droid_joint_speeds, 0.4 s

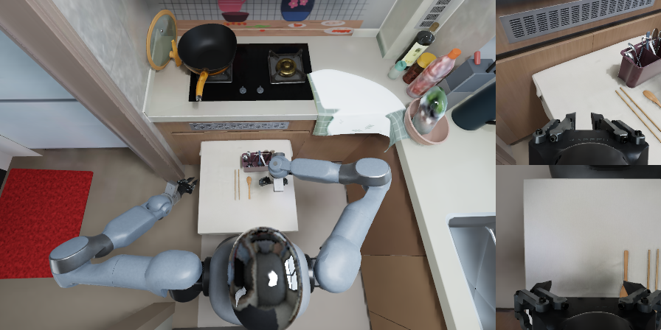R joints 27 54 -87 102 -20 19 -59, 391 -118 209, 0 0 -100, 0 100 0, 102. L joints 8 -7 67 -108 -71 3 -4, 437 300 215, 62 -35 -71, -49 -87 0, 23. Camera 64 31 1416, 35 -2 -94, -3 -100 1

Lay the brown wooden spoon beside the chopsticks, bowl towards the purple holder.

done
